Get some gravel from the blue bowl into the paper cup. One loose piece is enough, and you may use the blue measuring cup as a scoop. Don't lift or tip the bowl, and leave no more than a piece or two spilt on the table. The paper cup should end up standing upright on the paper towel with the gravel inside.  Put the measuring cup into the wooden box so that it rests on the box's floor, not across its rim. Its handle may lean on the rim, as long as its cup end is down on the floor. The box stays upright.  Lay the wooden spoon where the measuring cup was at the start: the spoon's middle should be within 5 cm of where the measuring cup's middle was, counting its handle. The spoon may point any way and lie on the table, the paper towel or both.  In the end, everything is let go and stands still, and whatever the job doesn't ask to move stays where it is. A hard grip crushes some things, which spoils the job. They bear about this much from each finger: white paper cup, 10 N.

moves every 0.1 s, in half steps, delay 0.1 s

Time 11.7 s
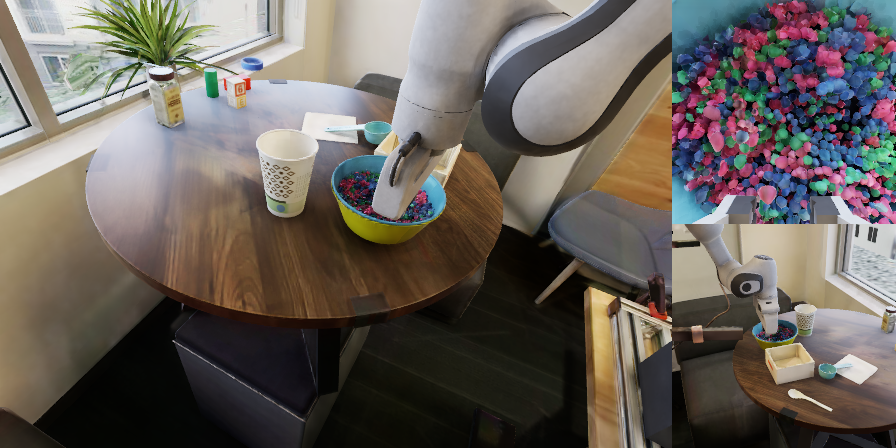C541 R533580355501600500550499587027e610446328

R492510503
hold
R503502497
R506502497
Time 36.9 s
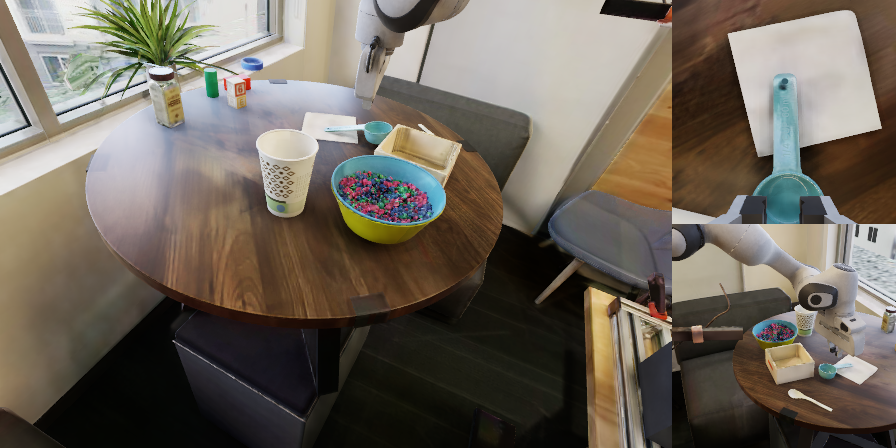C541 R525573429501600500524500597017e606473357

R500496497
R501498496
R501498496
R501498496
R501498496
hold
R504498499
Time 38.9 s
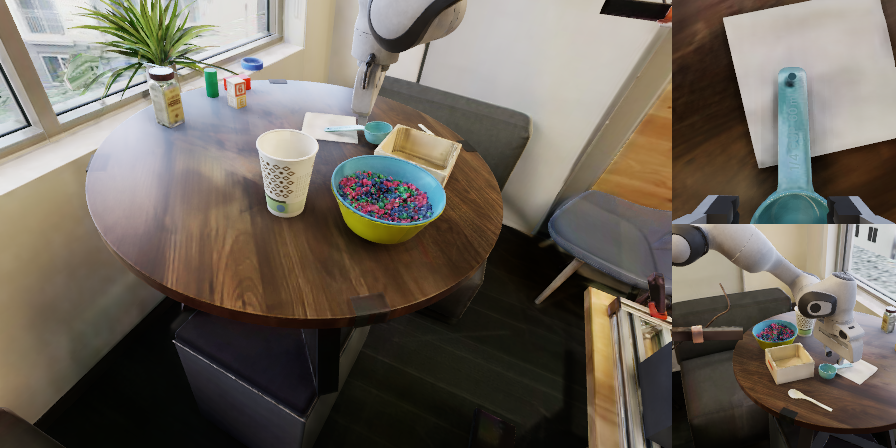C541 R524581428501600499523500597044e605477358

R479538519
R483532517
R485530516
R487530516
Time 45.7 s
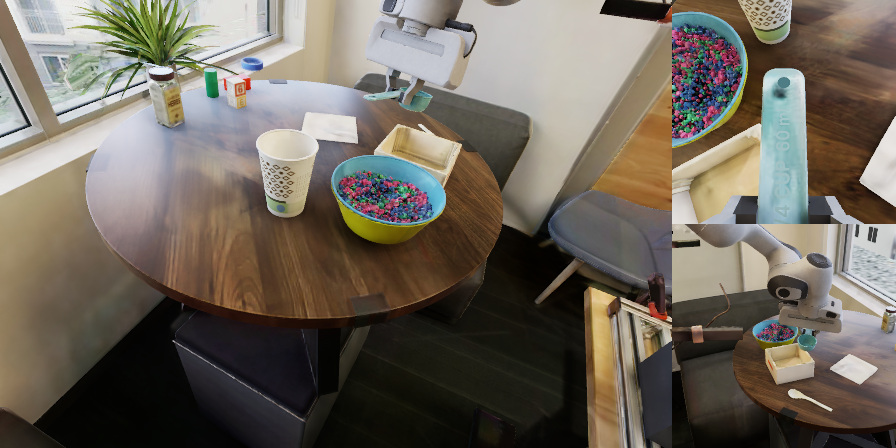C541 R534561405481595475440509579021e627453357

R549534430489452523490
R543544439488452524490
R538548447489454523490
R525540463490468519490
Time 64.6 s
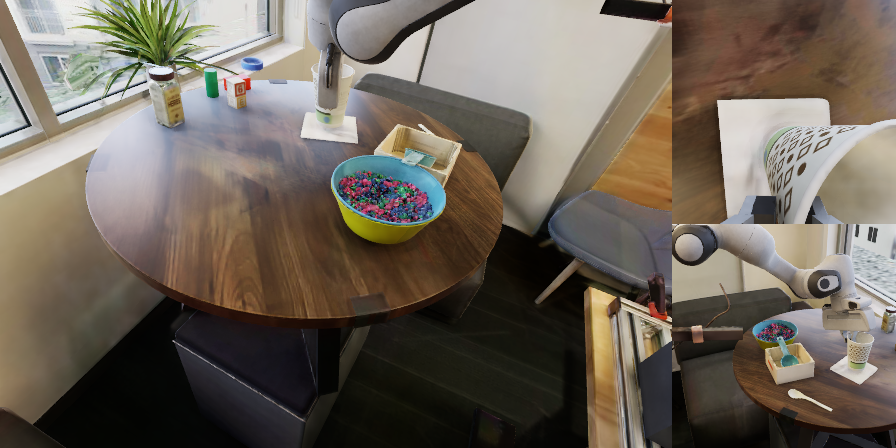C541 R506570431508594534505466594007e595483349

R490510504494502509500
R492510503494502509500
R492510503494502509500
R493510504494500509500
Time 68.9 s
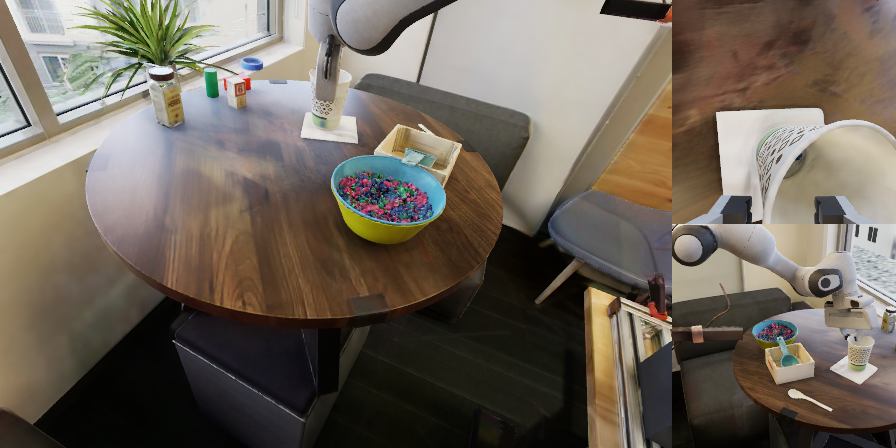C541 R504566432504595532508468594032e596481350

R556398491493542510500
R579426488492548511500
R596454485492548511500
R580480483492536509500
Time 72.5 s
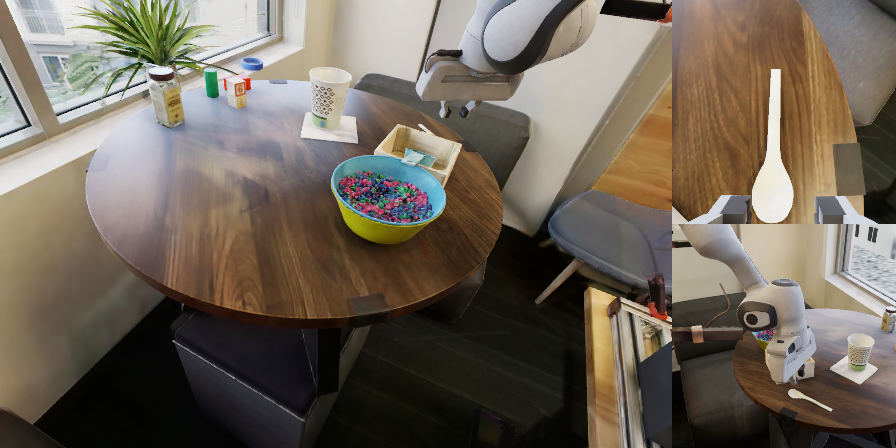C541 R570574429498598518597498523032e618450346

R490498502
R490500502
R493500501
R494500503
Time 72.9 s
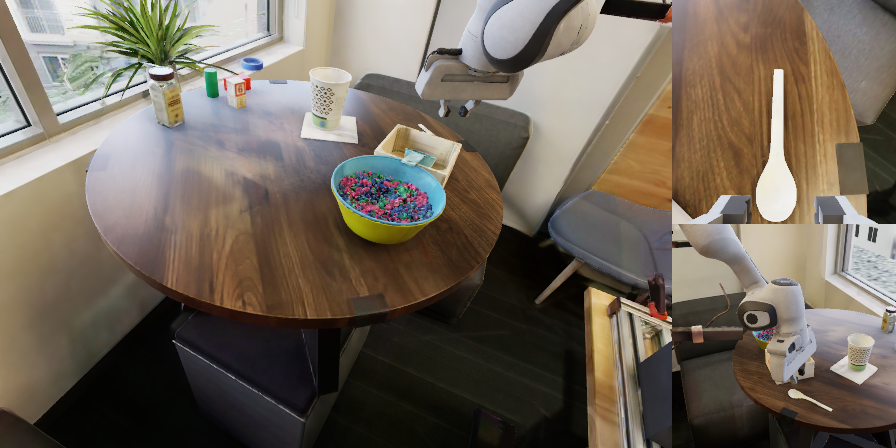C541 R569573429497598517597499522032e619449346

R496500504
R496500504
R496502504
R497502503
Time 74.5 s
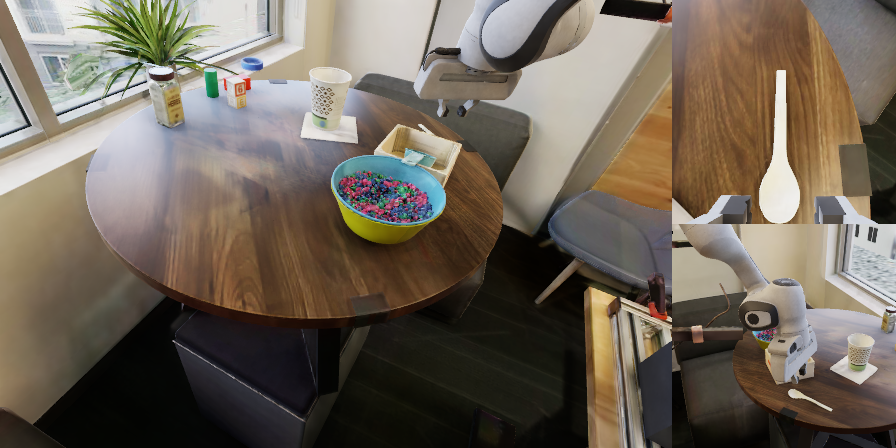C541 R569574429497599517597499523032e618450347

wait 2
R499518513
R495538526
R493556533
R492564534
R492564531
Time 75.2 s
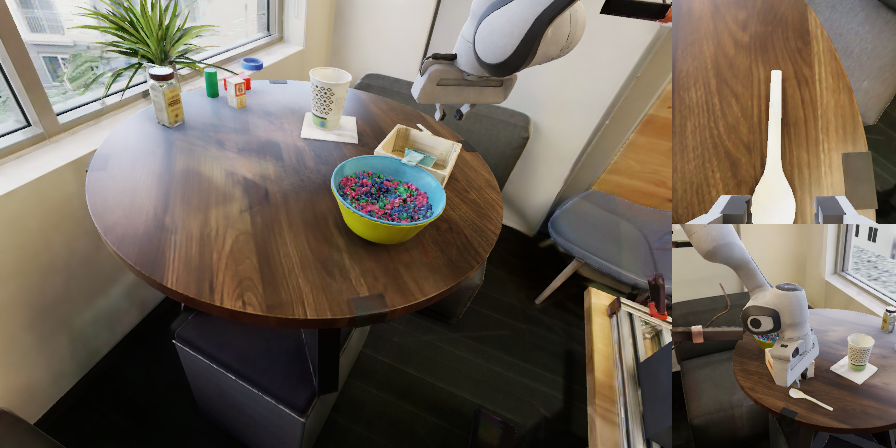C541 R569578432498599516597499523032e617453349

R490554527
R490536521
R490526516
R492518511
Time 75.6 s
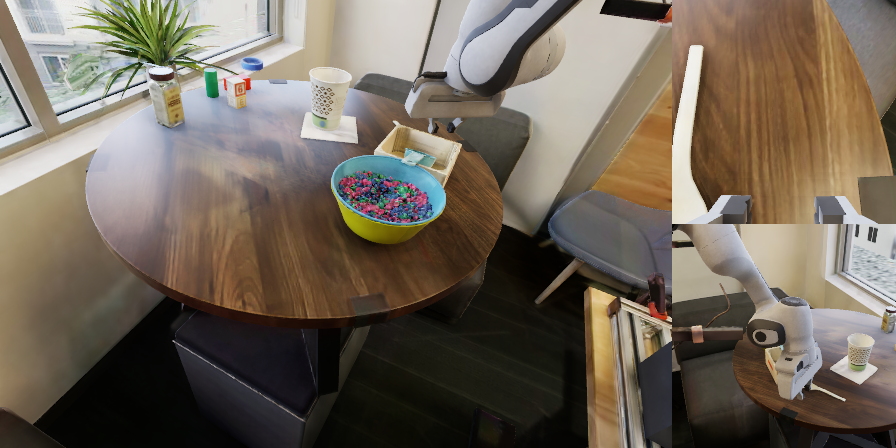C541 R569586434498599516597498523032e614459353

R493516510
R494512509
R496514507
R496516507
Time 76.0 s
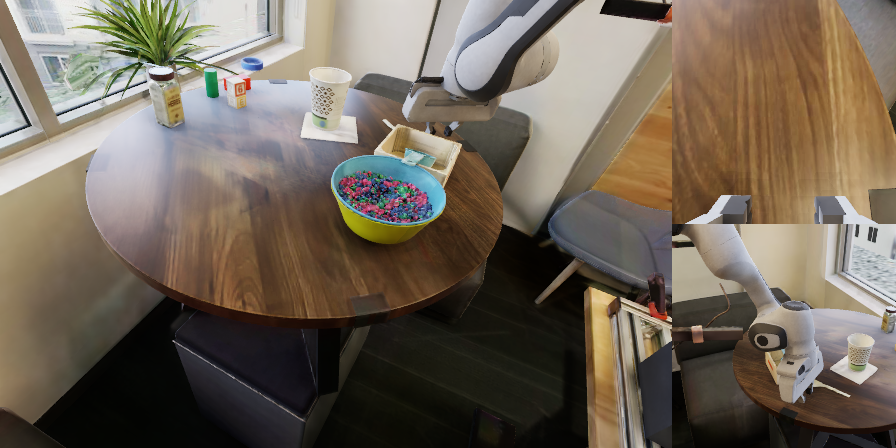C541 R568589436498599516597498523032e613462355

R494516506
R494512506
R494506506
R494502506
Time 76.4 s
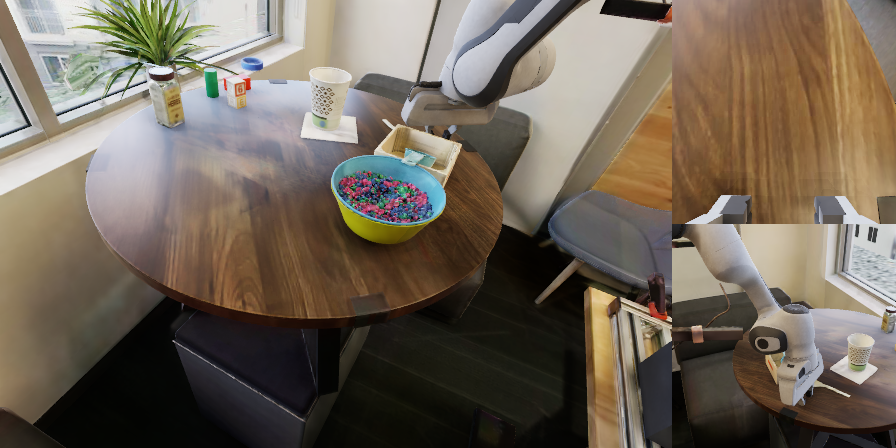C541 R568591436498599516597498523032e613463356

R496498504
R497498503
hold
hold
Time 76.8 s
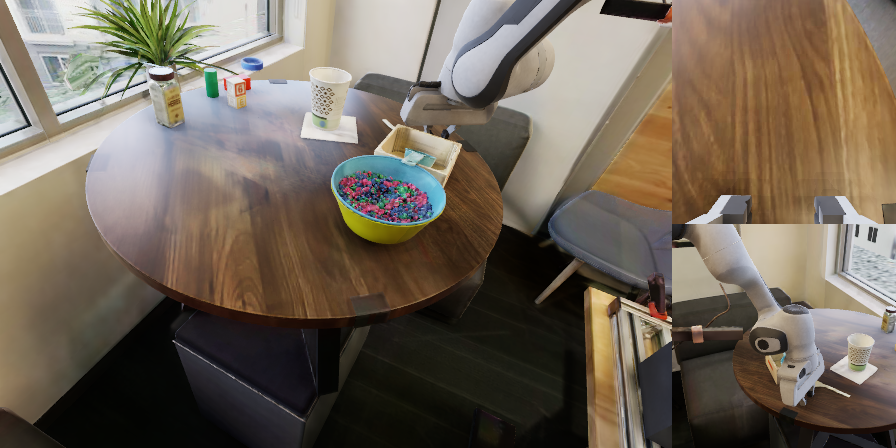C541 R567591437497599517597499523032e613464356

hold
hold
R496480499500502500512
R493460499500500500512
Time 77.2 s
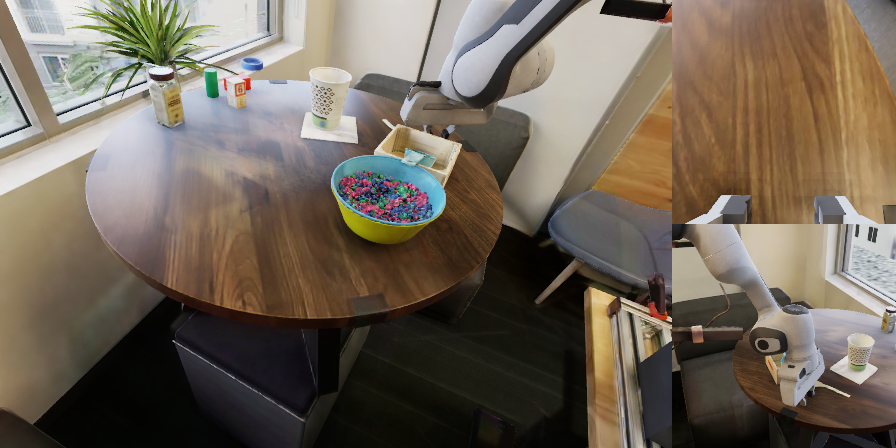C541 R567591437497599517597499523034e613463356

R460440500500498500507
R431422499
R409438498497496497500
R404458495
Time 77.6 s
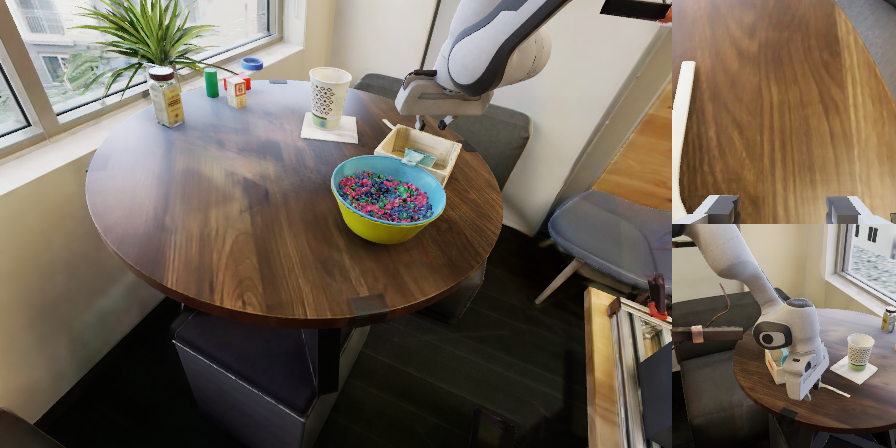C541 R561585438495598518597501524043e612463355

R412484495499498496500
R442500499
R460524506500504494500
R473536510500506494500
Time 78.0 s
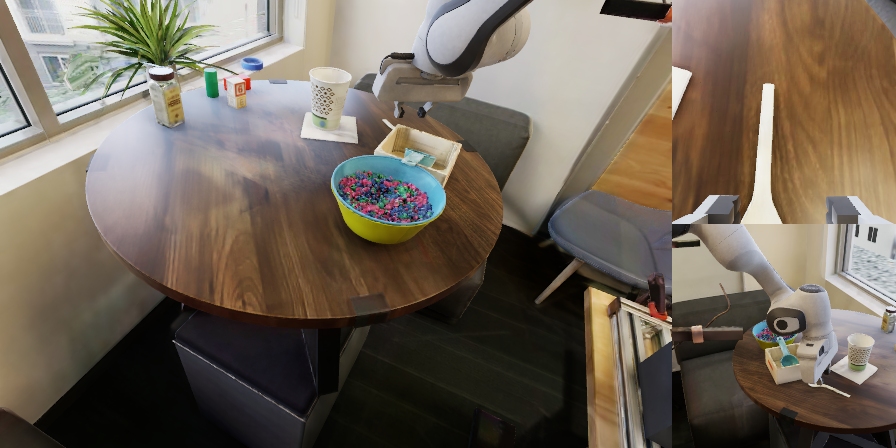C541 R549581437493598517596502529043e609464353

R480534509500506494500
R485530507500506494500
R489526506501506496500
R492514503501506496500
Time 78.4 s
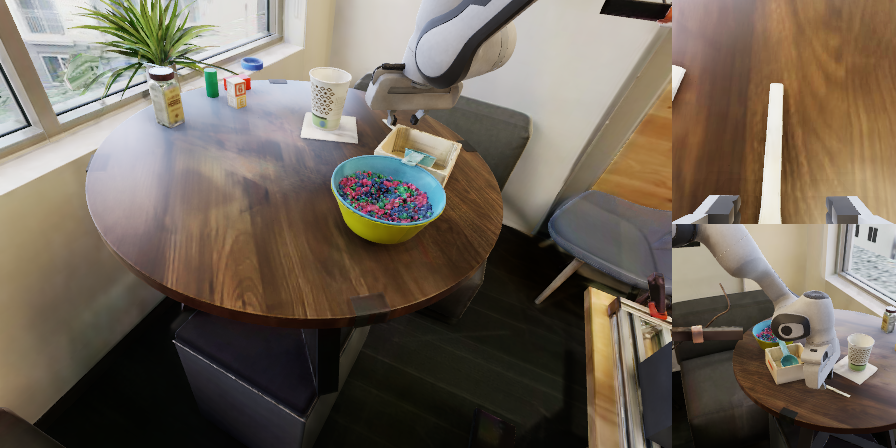C541 R547586439494598516596501529043e607469355

R492512503500506497500
R493510504500508497500
R493510504500508497500
R494514503500508497500
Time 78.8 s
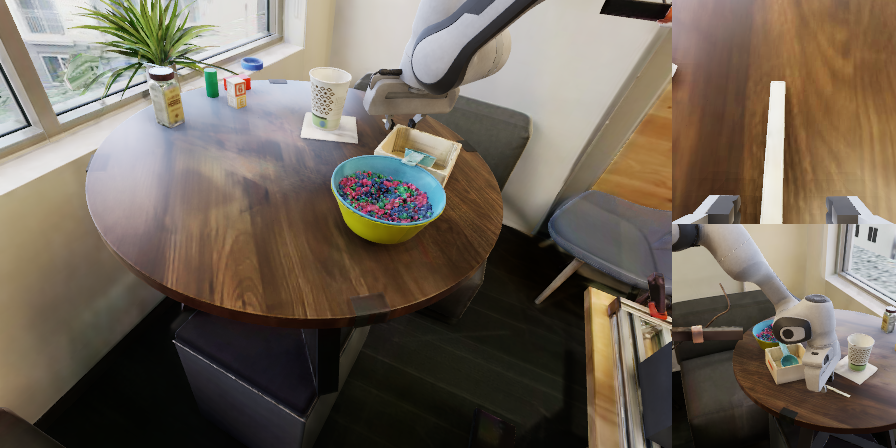C541 R546588439495599516596500529043e606471356

R496516504500506497500
R496516504501506499500
R496510504501506499500
R496504504501506499500
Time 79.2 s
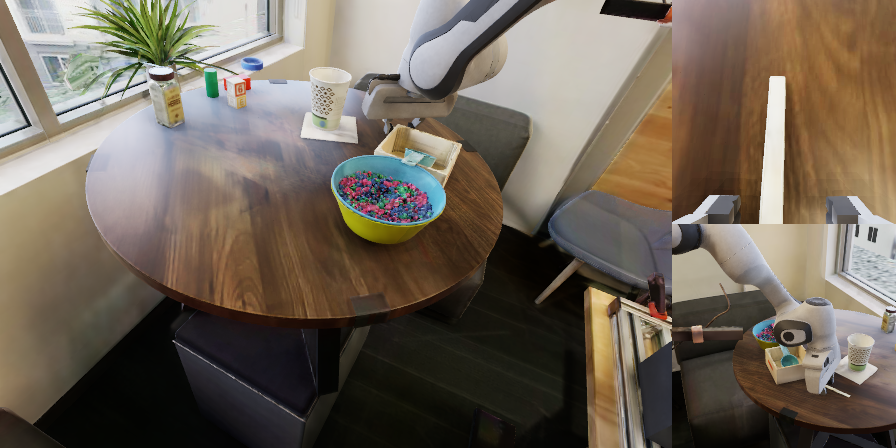C541 R546591439495599516596500529043e606473356

R496500504501506499500
R496498504501506499500
R496498504501506499500
R497498503501506499500
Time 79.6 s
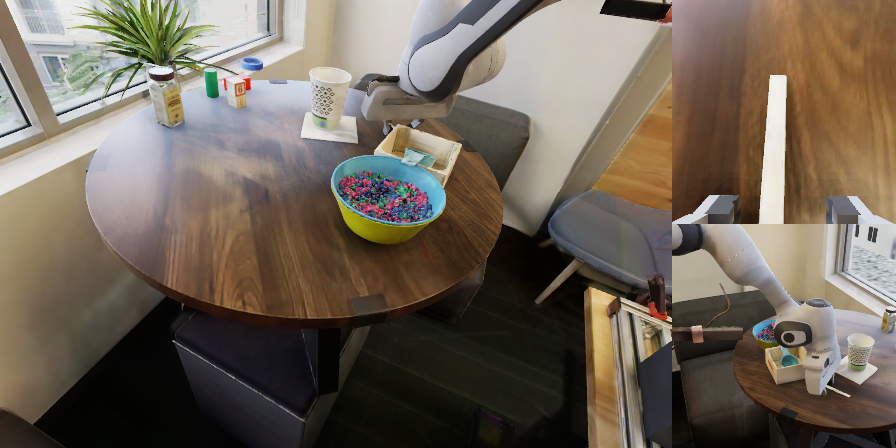C541 R546592439495599516596500529043e605473356

R497498503501506499500
hold
hold
hold
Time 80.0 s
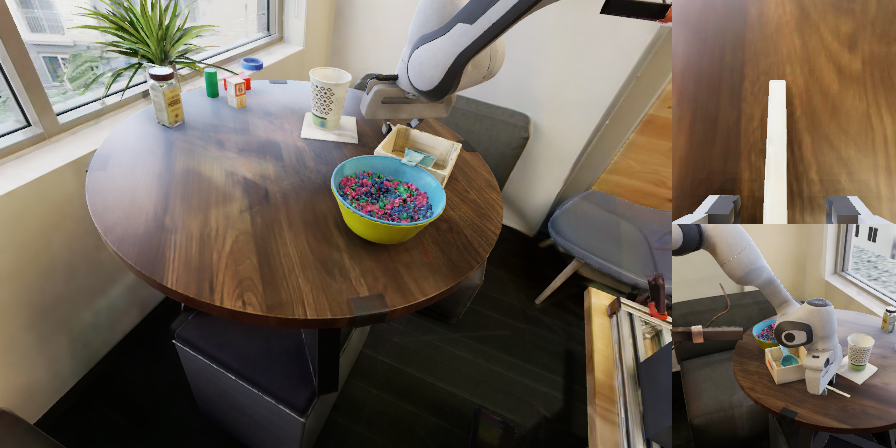C541 R546591440495598517597500526043e605473356

hold
hold
hold
R501498499501500499463
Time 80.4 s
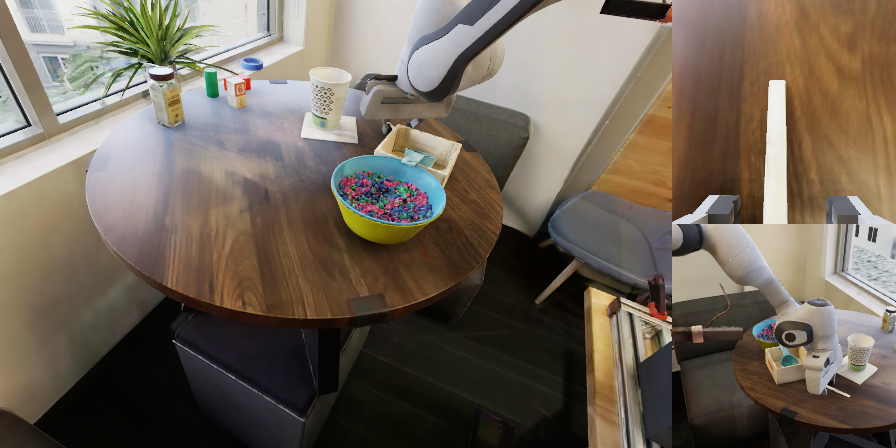C541 R546591440496599517597500526043e605474357

R501498499501500499463
R501498499500500500480
hold
hold
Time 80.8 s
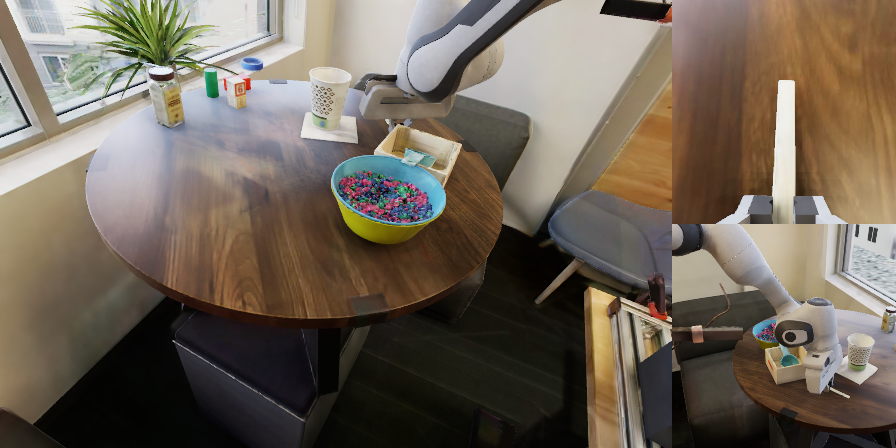C541 R545591440496598517597499526010e605474356

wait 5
R501476499
R501452499500498500500
R497408497500494500500
R496368493499492499500
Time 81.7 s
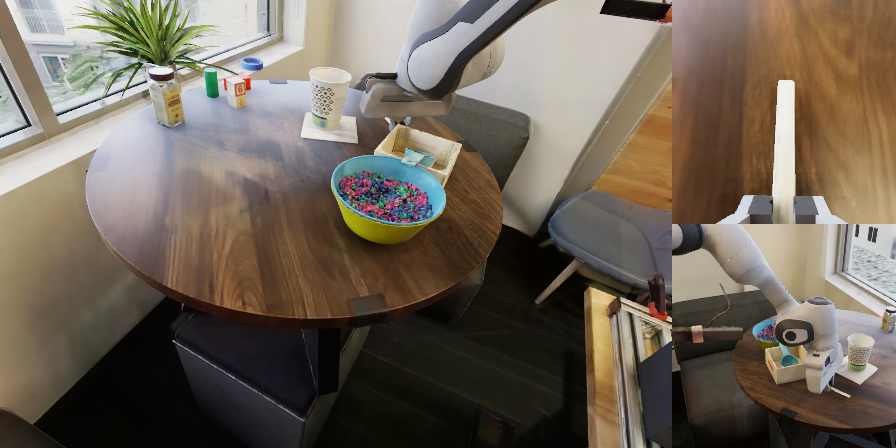C541 R545589440496598517597499526010e606472356

R490340485499488499500
R488328478499486499500
R474334464499484499500
R461348454499484499500
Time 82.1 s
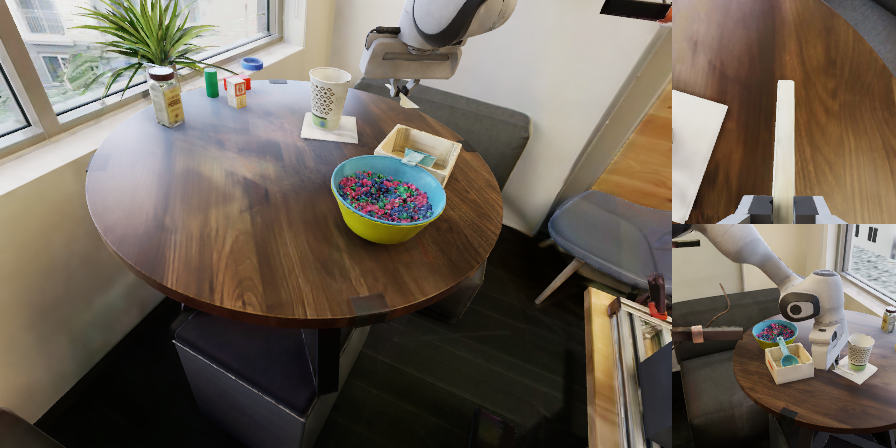C541 R541568441495598517596500528010e609463351

R448416447500484497500
R437476447500486497500
R440522455501488499500
R454562472501492499500
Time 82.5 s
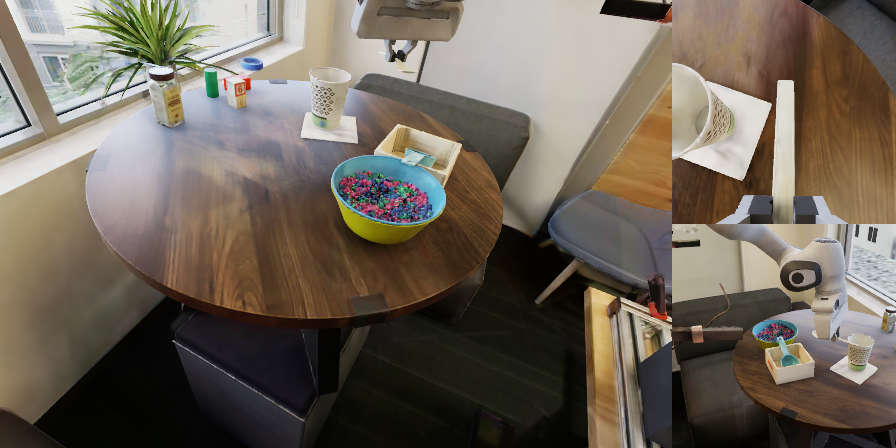C541 R533552433494599516594500534010e611456346

R466586489501494499500
R472598503503494500500
R476582507503494503500
R477582509503494503500
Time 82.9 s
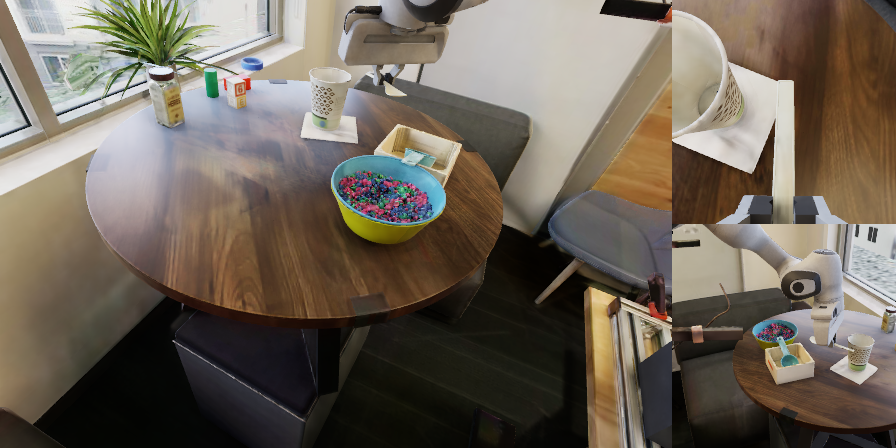C541 R530563429496599515593498537010e607460346

R477582509503494503500
R479580507501492504500
R479570507501492504500
R480564509501492504500
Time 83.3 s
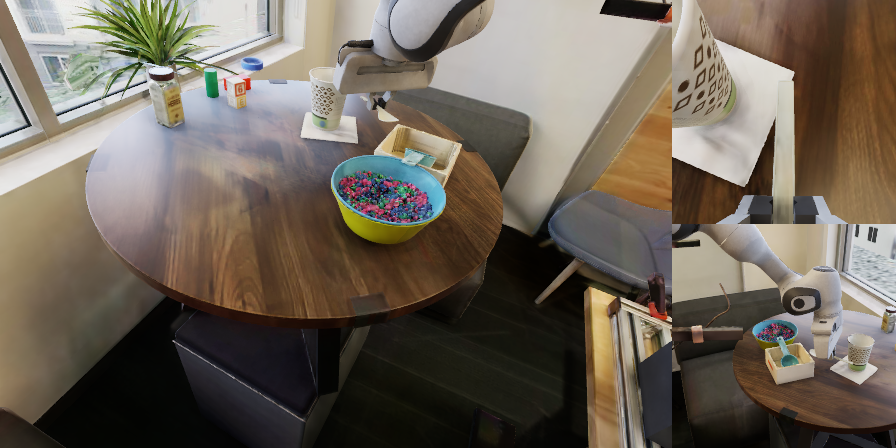C541 R529576429497599515592497538010e603467348

R482552510500492506500
R487546510500492506500
R490544510500492506500
R490538510500492506500
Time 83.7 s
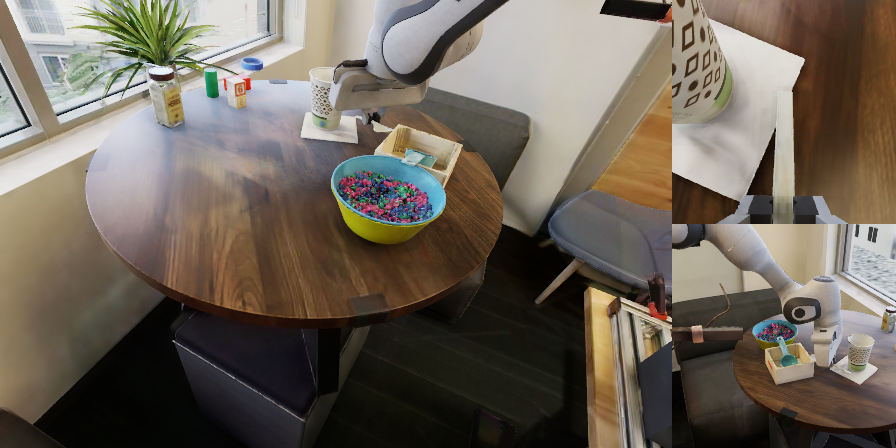C541 R528583429496599516592497539010e601472350

R489528509500492506500
R487522510500492506500
R487520510500492506500
R487520510500492506500
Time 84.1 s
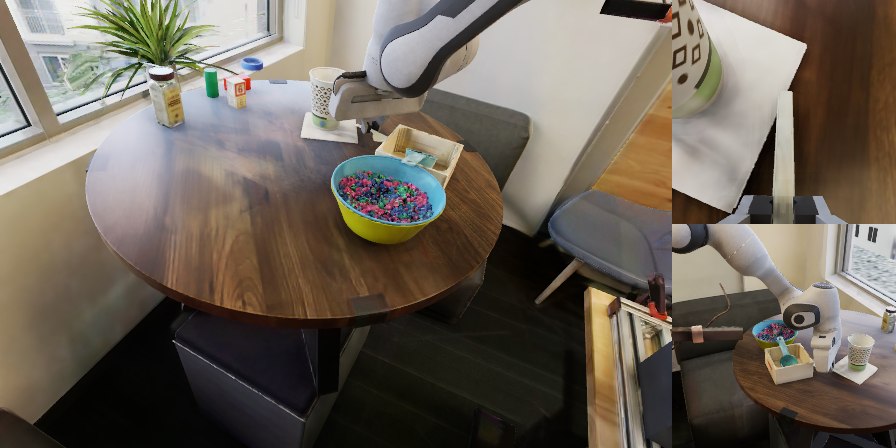C541 R528587429497599516592497539010e600474351

R487522510500492506500
R489520509500492506500
R489518509500492506500
R489514509500492506500
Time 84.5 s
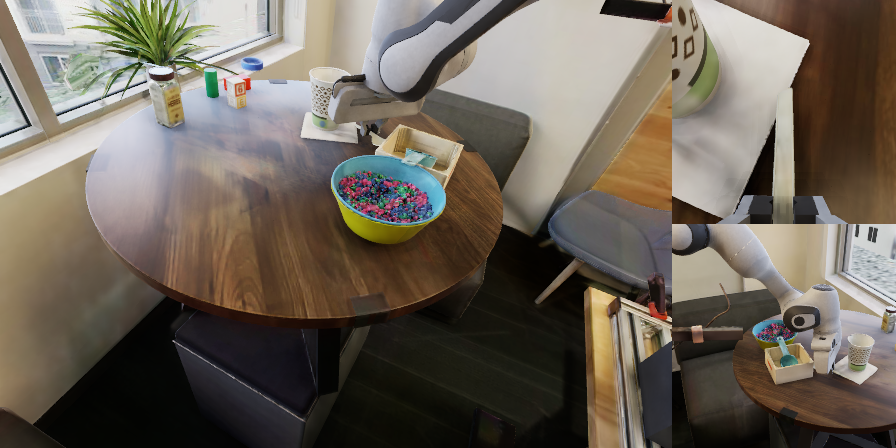C541 R528589429497599516592497539010e600475351

R489512509500492506500
R489510509500492506500
R489510509500492506500
R492508509499494504500
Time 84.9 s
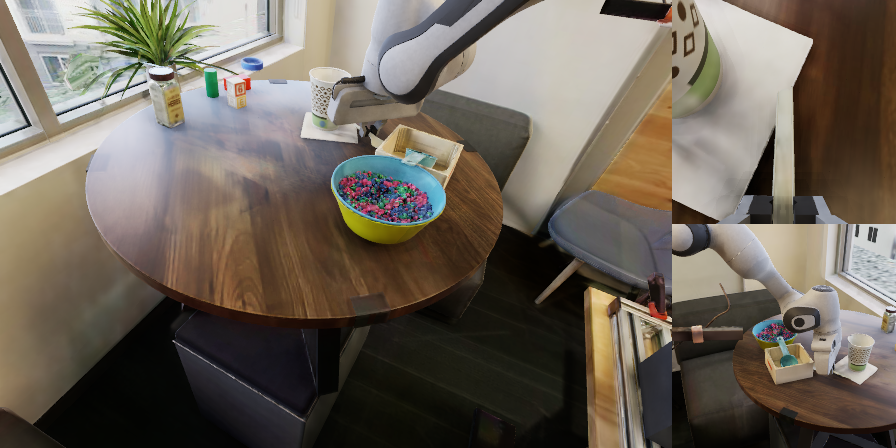C541 R527590429495599516591498541010e600476351

R494506506
R497502503
hold
hold
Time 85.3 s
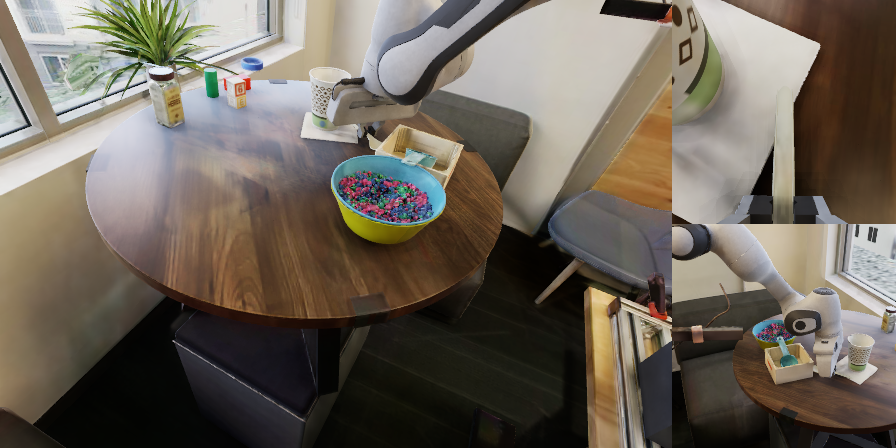C541 R527591430493599515591499542010e600478353

R500498497
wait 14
R501498499500500500520
R501498499500500500520
R501498499500500500515
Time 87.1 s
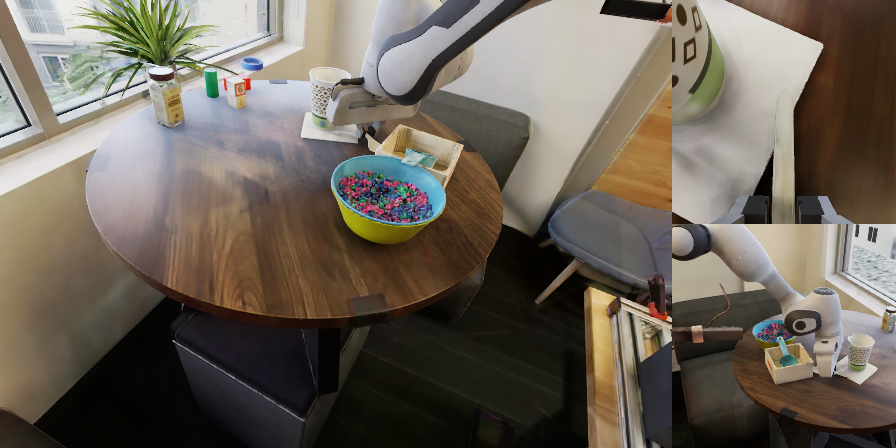C541 R527591430493599515590499543014e600478353

hold
hold
hold
hold
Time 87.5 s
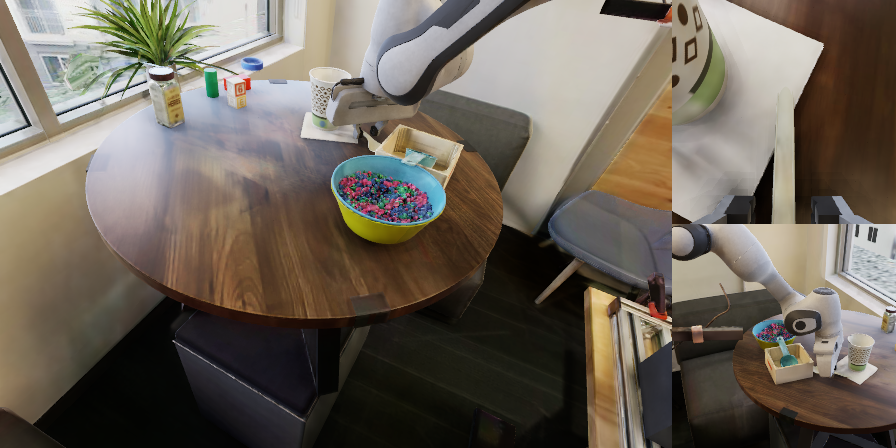C541 R526591430493599515590499543028e600477353

hold
R501476499
R503456497
R511418494
R520388488
R535366481
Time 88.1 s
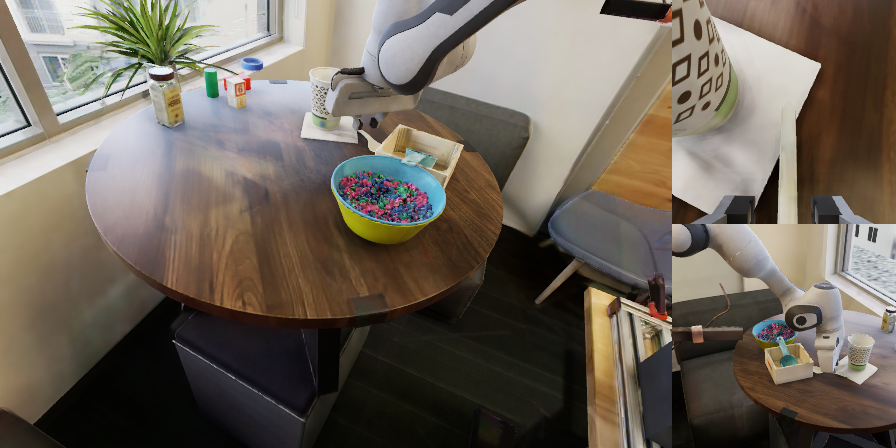C541 R525584431492598516590500543028e602474352

R546354473
R551372471
R549392470
R539438474
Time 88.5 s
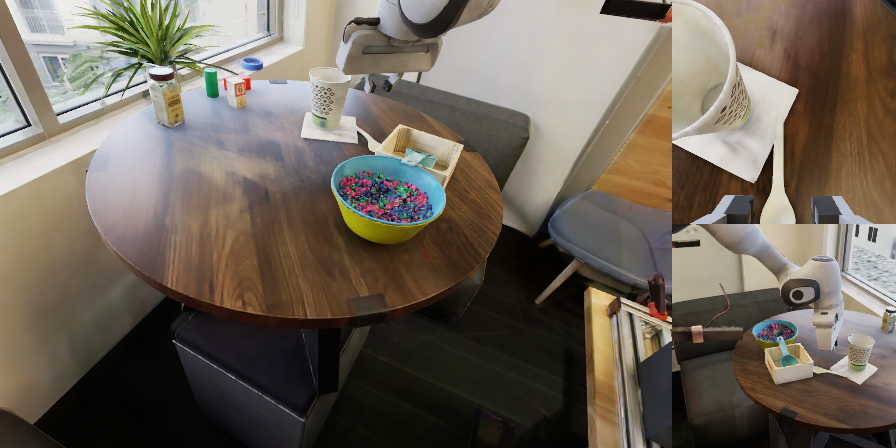C541 R529563430492598516591500542028e607461347

R527476481
R517502488
R510512493
R506512497
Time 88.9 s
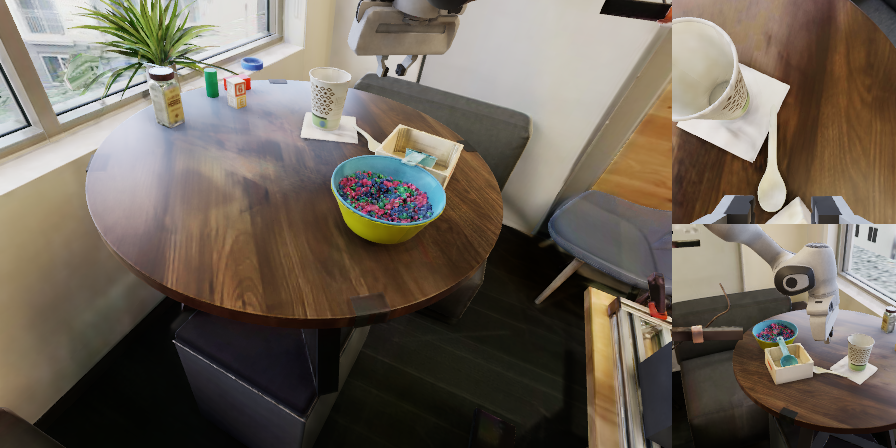C541 R532556427492598516591501542028e611454344

R503508500
R501506501
R501504501
R500504503
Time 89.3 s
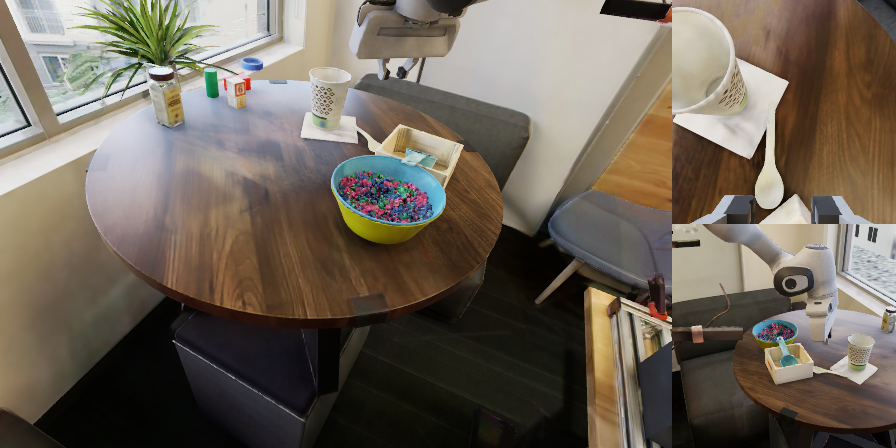C541 R533557427493599515590500543028e611454344

hold
hold
hold
hold
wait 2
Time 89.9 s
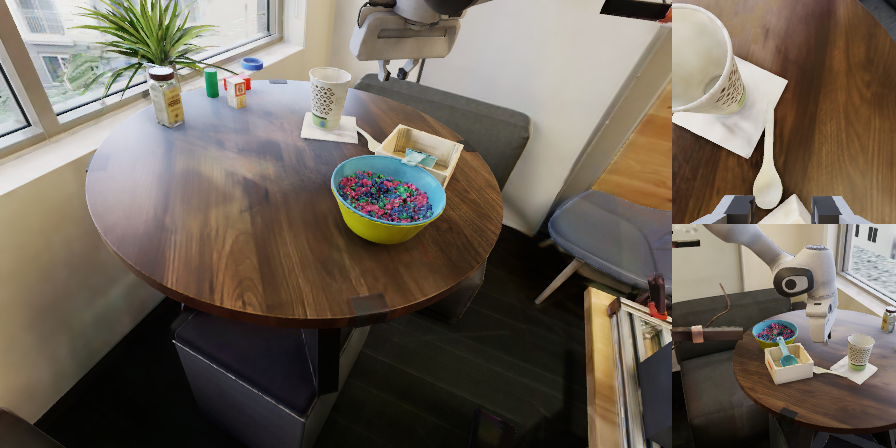C541 R533558427493599515590499543028e611454344

hold
R496498501
R497498503
hold
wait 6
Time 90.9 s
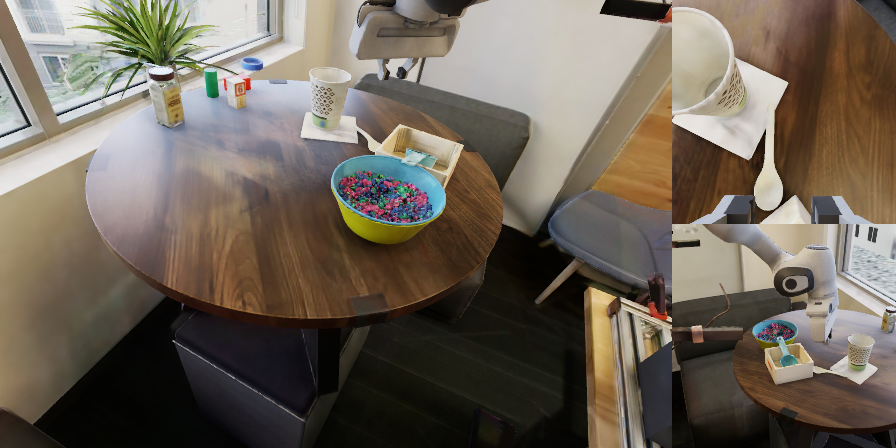C541 R533558427493599516590499543028e611454344

hold
hold
hold
hold
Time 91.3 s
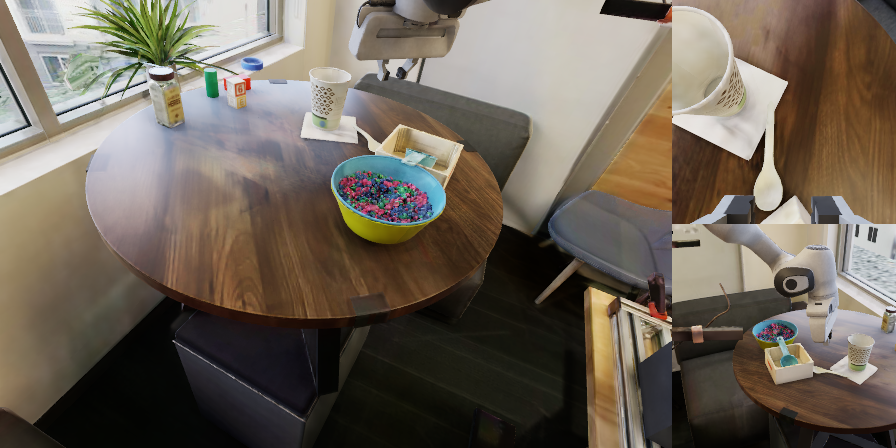C541 R533558427493599515590499543028e611454344

hold
hold
hold
hold
